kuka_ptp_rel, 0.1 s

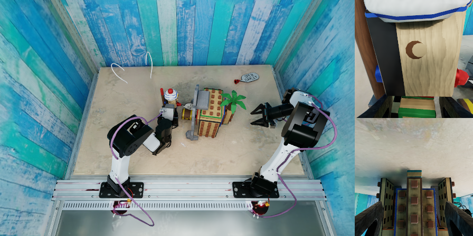R joints -26 114 80 -72 -44 67, 331 -335 82, 12 71 -69, -99 16 0, 57. L joints -41 115 34 72 -32 -7, 392 80 84, 98 -15 -14, -15 -99 3, 47. Camera -152 25 943, 49 2 -87, 0 -100 -2

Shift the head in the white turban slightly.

R: GRIP(57.9)
L: PTP_REL {A1 0.26, A2 0.22, A3 0.40, A4 -0.17, A5 0.28, A6 0.05}
L: GRIP(48.3)
